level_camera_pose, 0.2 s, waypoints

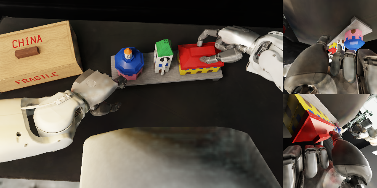R 194 656 344, -64 77 -5, 7 -1 -100, 39, tips -57 -66 201, -53 -114 201, -28 -75 100, -8 -78 93, 10 -86 82. L -66 640 196, 29 94 15, 21 -21 95, 40, tips -50 71 197, -48 121 197, -26 77 97, -6 79 93, 13 86 84. Camera 783, 0 96 30, 100 0 0
R548664336436577495507499400039t500500500i500500500m500500500r500500500l500500500 L484660299529594515521479595040t500500500i500500500m500500500r500500500l500500500

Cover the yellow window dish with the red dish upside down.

R550659335436577495507499400043i500501500 L483660299530594514521479596043
